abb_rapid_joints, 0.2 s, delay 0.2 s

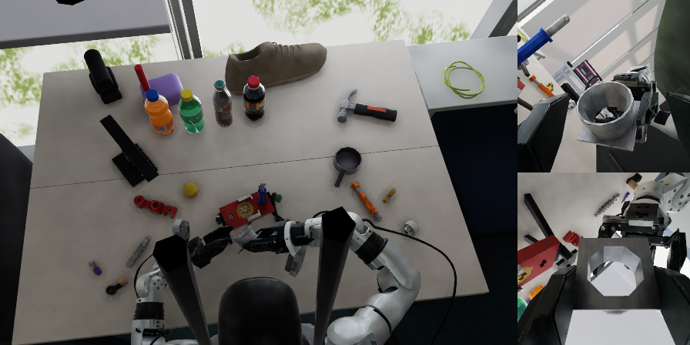R joints -53 -54 39 -10 -64 -53 0, 249 13 143, 9 89 -45, -60 41 69, 53. L joints -14 34 0 1 -78 44 -54, 263 68 153, 34 -87 35, -63 7 78, 69. Camera -27 12 1047, 44 -3 -90, -8 -100 -1
T_ROB_R: MoveAbsJ [-53.3,-54.3,38.8,-10.1,-63.7,-53.4,-0.2], vmax, fine, tool0;
T_ROB_R: g_MoveTo 52.9;
T_ROB_L: MoveAbsJ [-14.1,33.8,0.2,1.1,-77.9,43.8,-54.5], vmax, fine, tool0;
T_ROB_L: g_MoveTo 69.4;

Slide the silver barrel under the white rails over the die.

T_ROB_R: MoveAbsJ [-59.6,-55.2,36.7,-9.6,-77.8,-56.2,-12.4], vmax, fine, tool0;
T_ROB_R: g_MoveTo 11.5;
T_ROB_L: MoveAbsJ [-14.1,33.7,-0.1,0.3,-78.6,43.9,-54.4], vmax, fine, tool0;
T_ROB_L: g_MoveTo 70.5;
